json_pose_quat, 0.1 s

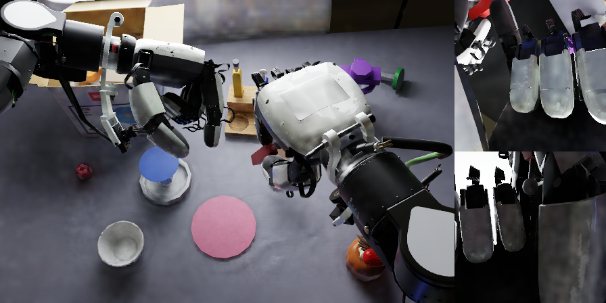R 397 -12 222, 6 75 -66, -93 -19 -30, 12, tips 40 89 65, 43 52 70, 22 73 5, 37 71 -9, 48 71 -25. L 421 72 200, -80 -55 23, 47 -82 -34, 23, tips 45 -95 69, 44 -46 72, 22 -72 11, 34 -72 -3, 47 -70 -18. Camera 136 -7 712, 47 7 -88, 1 -100 -8
{"right": {"position": [0.397, -0.012, 0.222], "rotation": [0.353, -0.743, 0.528, 0.210], "gripper": 0.012, "thumb": [0.040, 0.089, 0.065], "index": [0.043, 0.052, 0.070], "middle": [0.022, 0.073, 0.005], "ring": [0.037, 0.071, -0.009], "little": [0.048, 0.071, -0.025]}, "left": {"position": [0.421, 0.072, 0.200], "rotation": [0.099, 0.549, 0.285, -0.780], "gripper": 0.023, "thumb": [0.045, -0.095, 0.069], "index": [0.044, -0.046, 0.072], "middle": [0.022, -0.072, 0.011], "ring": [0.034, -0.072, -0.003], "little": [0.047, -0.070, -0.018]}}

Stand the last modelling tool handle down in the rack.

{"right": {"position": [0.427, -0.038, 0.215], "rotation": [0.336, -0.727, 0.564, 0.200], "gripper": 0.001}, "left": {"gripper": 0.029, "index": [0.044, -0.047, 0.072]}}
